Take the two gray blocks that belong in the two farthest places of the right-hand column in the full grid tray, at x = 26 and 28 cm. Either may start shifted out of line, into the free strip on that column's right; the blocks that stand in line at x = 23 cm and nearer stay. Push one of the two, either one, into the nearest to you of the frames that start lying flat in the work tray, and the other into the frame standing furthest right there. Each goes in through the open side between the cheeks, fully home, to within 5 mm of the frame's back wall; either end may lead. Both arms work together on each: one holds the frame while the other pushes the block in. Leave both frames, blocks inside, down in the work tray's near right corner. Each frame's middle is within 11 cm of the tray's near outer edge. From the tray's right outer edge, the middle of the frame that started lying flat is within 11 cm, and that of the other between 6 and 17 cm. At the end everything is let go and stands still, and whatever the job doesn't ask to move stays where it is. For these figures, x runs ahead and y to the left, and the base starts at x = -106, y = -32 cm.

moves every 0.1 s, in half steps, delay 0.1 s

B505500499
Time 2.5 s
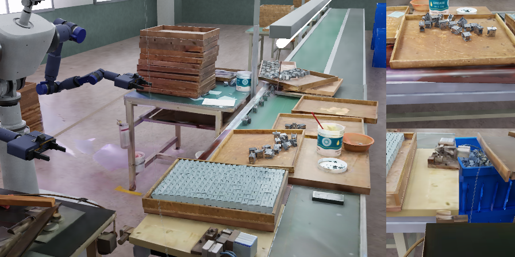C520 R376653618591516462461498408082e229667667 L437643824591516461461500408082e293660882 E500538

R503504501 L498504494 B510500499
R503504501 L496504495 B515500500
L497504497 B518500500
L499504498 B519500500
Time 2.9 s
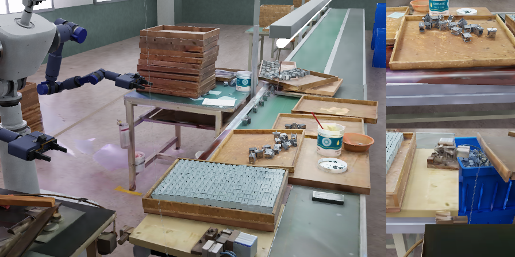C520 R377653617591516461461498408082e230667666 L439643823591515461461500408082e295661881 E500538

B519501500
B519501500
B519501500
B519501500
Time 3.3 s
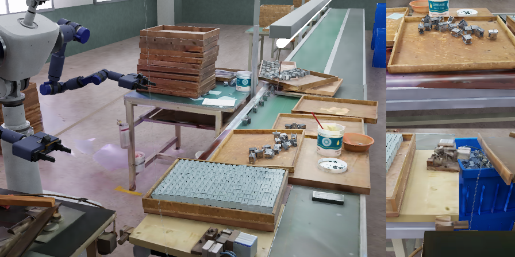C520 R382654615591516462461498408082e235667664 L443643821591515461461500408082e299660879 E500538

B519501500
B520501500
B520501500
B520501500
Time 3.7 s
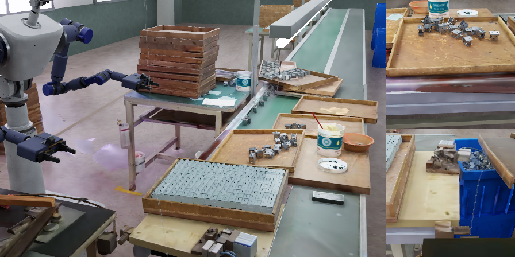C520 R387654613591516462461498408082e239667663 L448643819591515461461500408082e304660877 E500538

B519501500
B519501500
B519501500
B519502500
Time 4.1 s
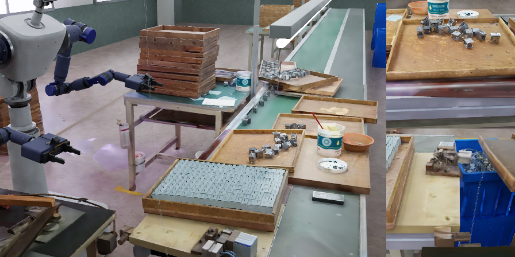C520 R391654611591516462461498408082e244667661 L452643817591515461461500408082e309660876 E500538

B519502500
B519502500
B519501500
B520501500
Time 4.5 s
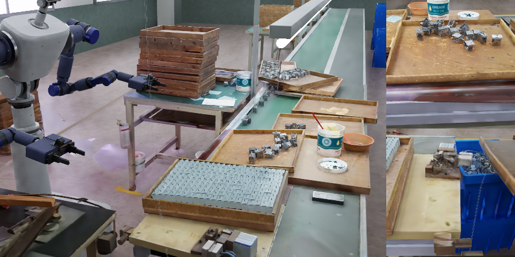C520 R396654610591516462461498408082e249667659 L458643816591515461461500408082e314660874 E500538

B520501500
B520501500
B519501500
B519501499
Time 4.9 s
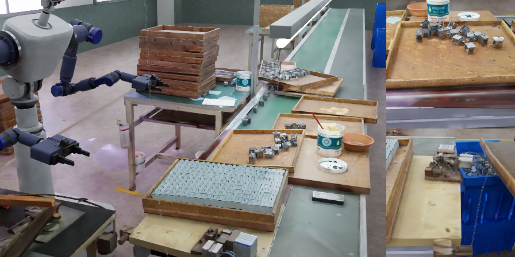C520 R401654608591516462461498408082e254667657 L462643814591515461461500408082e318660872 E500538

B519501500
B519502500
B519502500
B519502500
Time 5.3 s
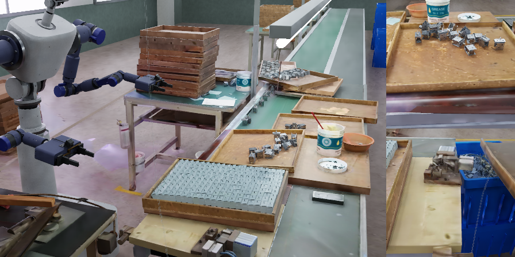C520 R405654606591516462461498408082e258667656 L466643812591515461461500408082e322660870 E500538

B519501500
B520501500
B520501500
B520501500
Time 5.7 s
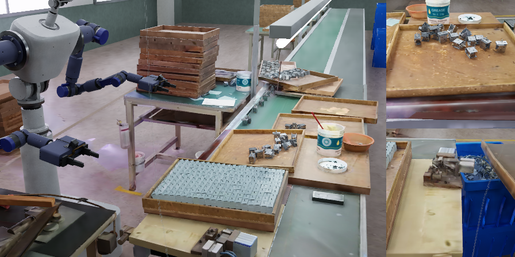C520 R409654605591516462461498408082e262667654 L471643811591515461461500408082e327660869 E500538

B520501500
B519501500
B519501500
B519502500
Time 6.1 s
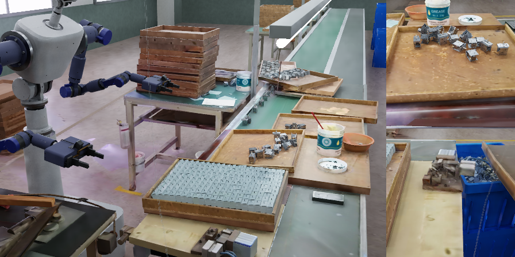C520 R414654603591516462461498408082e267667652 L476643809591515461461500408082e332660867 E500538

B519502500
B519502500
B519501500
B519501500
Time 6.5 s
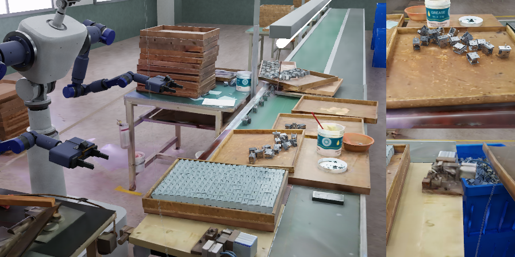C520 R419654601591516462461498408082e272667650 L481643807591515461461500408082e337660865 E500538

B519501500
B520501500
B520501500
B520501500
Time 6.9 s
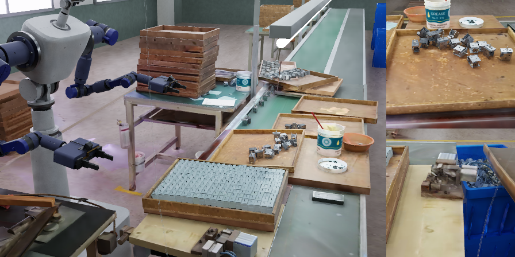C520 R423654599591516462461498408082e276667649 L485643805591516461461500408082e341660863 E500538

B519502500
B519502500
B519502500
B519501500
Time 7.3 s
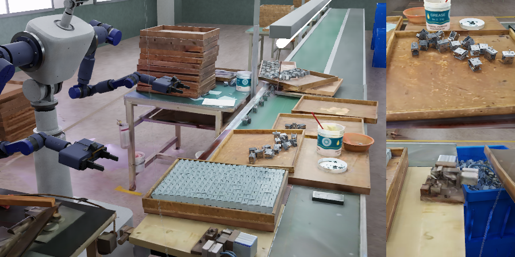C520 R428654598591516462461498408082e281667647 L489643804591516461461500408082e346660862 E500538

B519501500
B519501500
B519501500
B520501500
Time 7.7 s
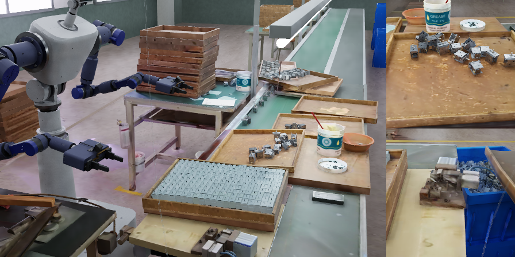C520 R432654596591516462461498408082e285667645 L494643802591516461461500408082e350660860 E500538

B520501500
B520501500
B519502500
B519502500
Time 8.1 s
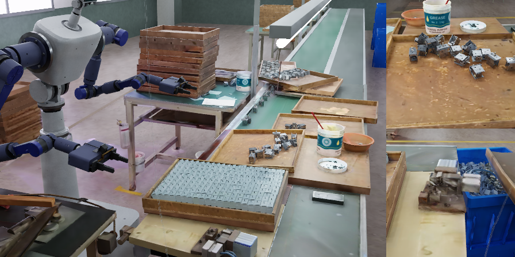C520 R438654594591516462461498408082e290667643 L499643800591516461461500408082e355660858 E500538

B519502500
B519501500
B520501500
B520501500
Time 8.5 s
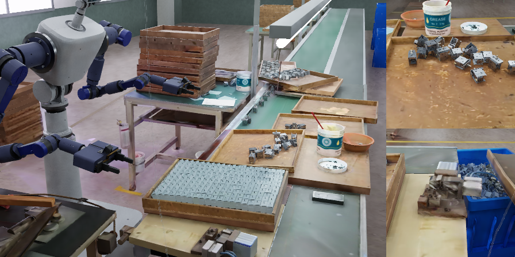C520 R442654592591516462461498408082e294667642 L503643798591516461461500408082e359660857 E500538

B520501500
B519501500
B519501500
B519501500
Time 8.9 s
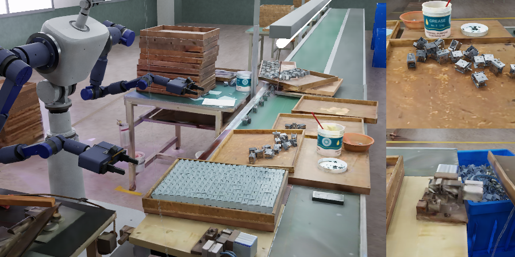C520 R446654591591516462461498408082e299667640 L508643797591516461461500408082e364660855 E500538

B519502500
B519502500
B519502500
B519501500
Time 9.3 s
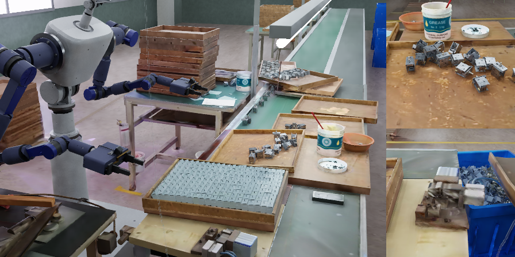C520 R452654589591516462461498408082e304667638 L513643795591516461461500408082e369660853 E500538

B519501500
B520501500
B520501500
B520501500
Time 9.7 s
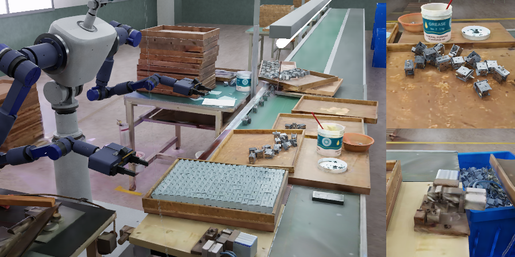C520 R456654587591516462461498408082e309667636 L518643793591516461461500408082e374660851 E500538

B519501500
B519502500
B519502500
B519502500
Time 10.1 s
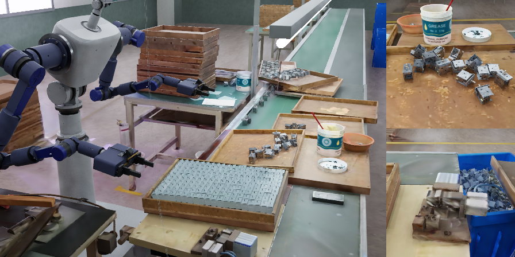C520 R460654585591516462461498408082e313667635 L522643791591516461461500408082e378660850 E500538

B519501500
B519501500
B519501500
B520501500
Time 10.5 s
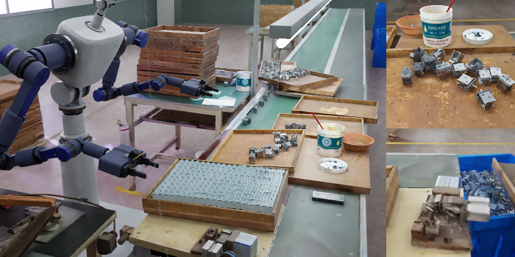C520 R465654584591516462461498408082e317667633 L526643790591516461461500408082e382660848 E500538

B520501500
B520501500
B520501500
B519502500
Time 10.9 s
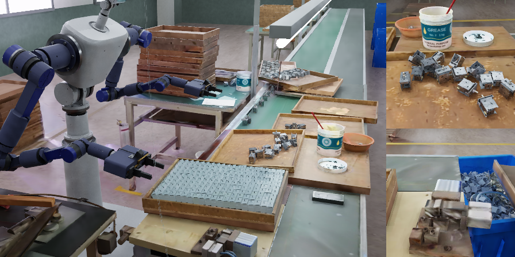C520 R470654582591516462461498408082e323667631 L531643788591516461461500408082e388660846 E500538

B519502500
B519502500
B519501500
B519501500
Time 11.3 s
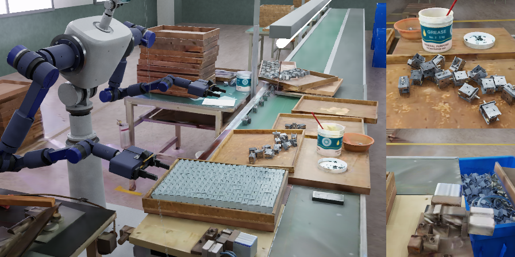C520 R474654580591516462461498408082e327667630 L535643786591516461461500408082e392660844 E500538

B519501500
B519501500
B519501500
B520501500
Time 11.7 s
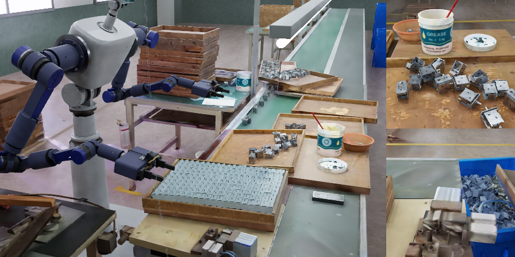C520 R479654579591516462461498408082e331667628 L540643785591516461461500408082e396660843 E500538

B520502500
B520502500
B519502500
B519501500
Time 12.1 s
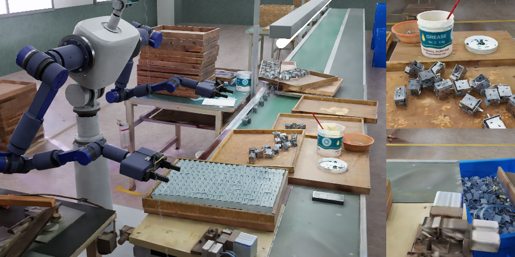C520 R483654577591516462461498408082e336667626 L545643783591516461461500408082e401660841 E500538

B519501500
B519501500
B519501500
B519501500
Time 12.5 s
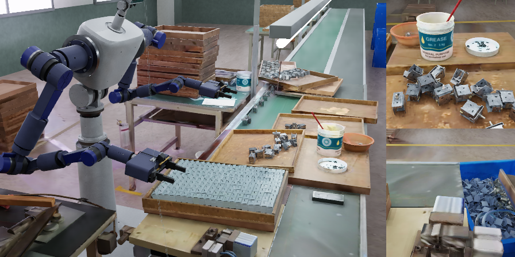C520 R488654575591516462461498408082e340667624 L549643781591516461461500408082e405660839 E500538

B519501500
B520501500
B520502500
B520502500
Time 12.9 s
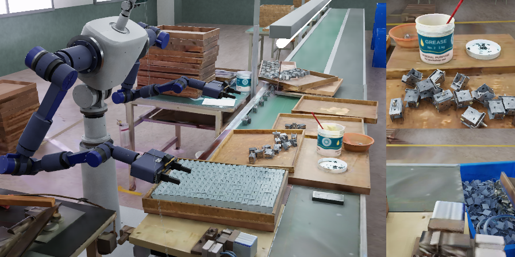C520 R492654573591516462461498408082e345667623 L554643779591516461461500408082e410660837 E500538

B520502500
B519501500
B519501500
B519501500
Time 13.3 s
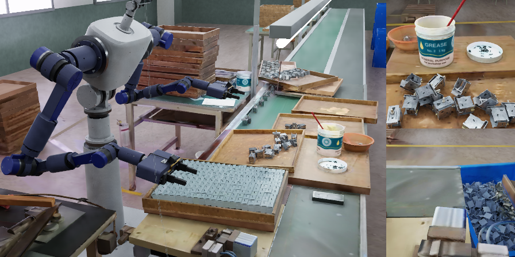C520 R497654572591516462461498408082e350667621 L558643778591516461461500408082e415660836 E500538

B519501500
B519501500
B519501500
B519501500
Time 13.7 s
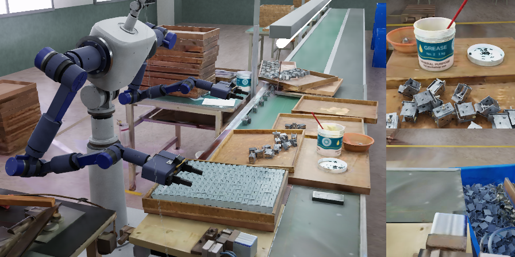C520 R502654570591516462461498408082e355667619 L564643776591516461461500408082e420660834 E500538

B519502500
B515502500
B510501500
B505501500
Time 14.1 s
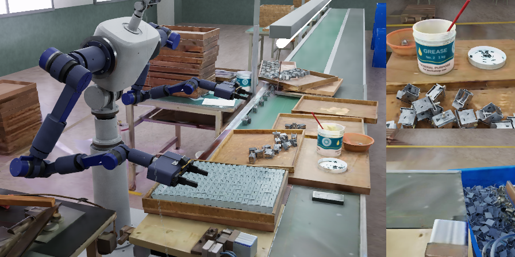C520 R506654568591516462461498408082e358667618 L567643774591516461461500408082e423660832 E500538

hold
hold
hold
E500598
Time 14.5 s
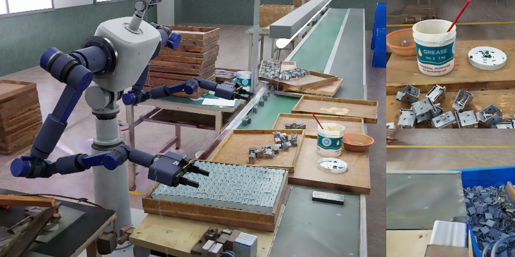C520 R506654568591516462461498408082e359667617 L568643774591516461461500408082e424660832 E500543

E500598
E500554
E500512
hold
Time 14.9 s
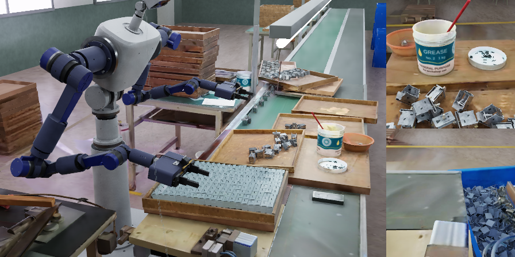C520 R506654568591516462461498408082e359667617 L568643774591516461461500408082e424661832 E500558

hold
R508504503502500506464 L498506490496502510466
R516508509504500511464 L498514479492504518466
R528512515506500515476 L499522466489508530479
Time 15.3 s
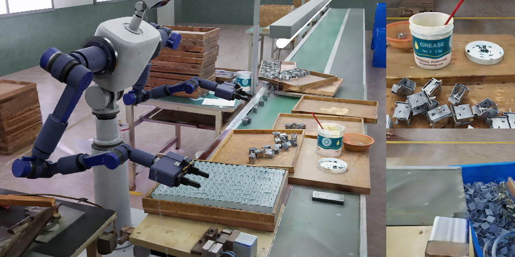C520 R508655569590521462461498408054e364668618 L567646772589521459459495409054e429662833 E500558

R535514518507498519492 L497530456484510541494
R546518523510498524500 L497532445483506548500
R553520524512498530500 L499538438481500555500
R559522530513498533500 L500538435485492558500
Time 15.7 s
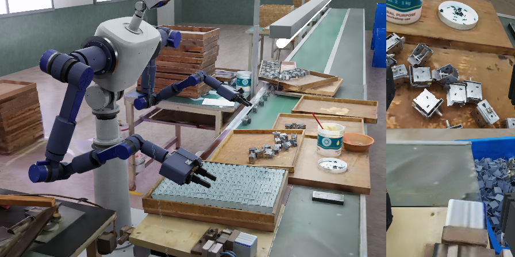C520 R517659573585540465463498407047e382671619 L566654761575545452463468413050e445667828 E500558

R565522532512498536500 L500538435488488556500
R568522535515498537500 L499536434489480554500
R568524535515498537500 L498536436494472554500
R566522536514498535500 L499534438497466551500
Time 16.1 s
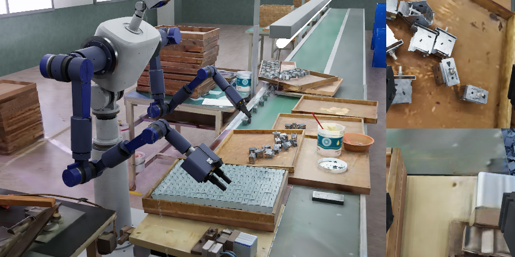C520 R528665579572563471464498407047e407669620 L566663749558568456490452413050e462670808 E500558

R566522536515498537500 L499532438498464548500
R568524535515498537500 L498534441498460544500
R568522535515498537500 L498532442501456540500
R565522534513498538500 L497532445503454540500
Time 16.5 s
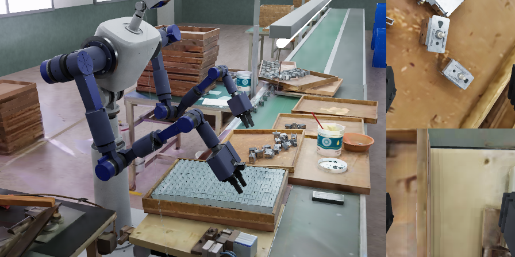C520 R542672586551583480466498406047e434659620 L565671736541586469533455417050e473666783 E500558

R565520534513498538500 L498528447504452537500
R561520534513498533500 L497528449505450533500
R556516531512498530500 L498528451506448532500e544464450
R546514524510498526500 L498524458507452527500e549468465
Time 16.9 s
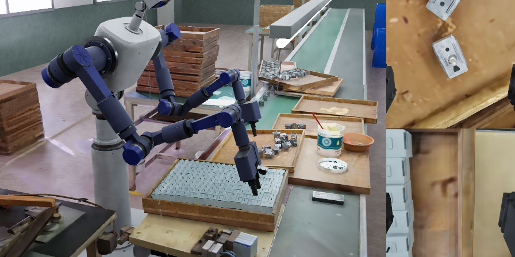C520 R555678593527596489468499405047e456641619 L564678726524596485572472437050e480657766 E500558

R541510522509498522500 L502518467506460521500
R530508516507500517500 L500514474502470516500
R524504512505500513500 L498510479503478512500
R513500506502500506500 L500504489503488507500e522494502
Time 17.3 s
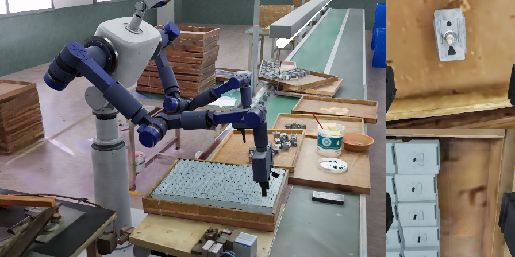C520 R563681598510599496469500405047e469624618 L563683719511599494591488461050e487652760 E500558

R505496502 Le515502511
hold
hold
hold
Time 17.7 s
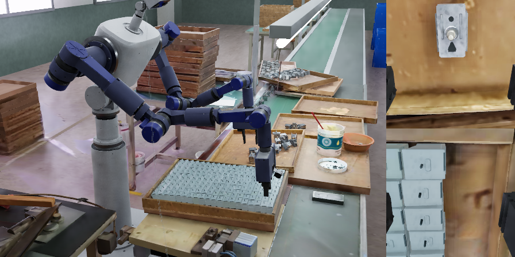C520 R563681598511599496469500405047e471622618 L564683718510599495592489463050e489651760 E500558

R509514505496500491462 L500502500500500500491
R519528510492498480462 L501506502500500500491
R521544515491498471475 L501506502500500500495
R524548516490498470492 L501506502e511508522
